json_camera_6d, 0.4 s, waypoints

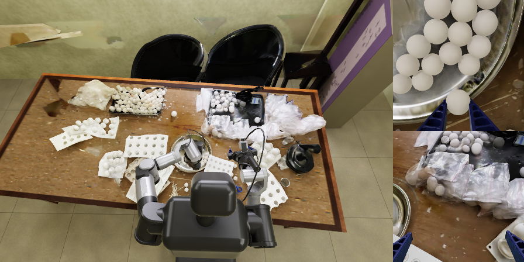R 257 102 1296, -10 -45 89, 99 -16 4, 103. L -28 245 1429, 2 47 88, 78 55 -32, 24. Camera 1426, -2 -48 -88
{"right": {"position": [0.257, 0.102, 1.296], "rotation": [-0.121, -0.879, -0.461, 0.987, -0.155, 0.038], "gripper": 0.103}, "left": {"position": [-0.028, 0.245, 1.429], "rotation": [0.630, -0.690, 0.356, 0.776, 0.546, -0.316], "gripper": 0.024}}

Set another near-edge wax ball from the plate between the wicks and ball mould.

{"right": {"position": [0.257, 0.102, 1.296], "rotation": [-0.121, -0.879, -0.461, 0.987, -0.155, 0.038], "gripper": 0.103}, "left": {"position": [-0.027, 0.262, 1.414], "rotation": [0.614, -0.701, 0.362, 0.789, 0.532, -0.308], "gripper": 0.018}}
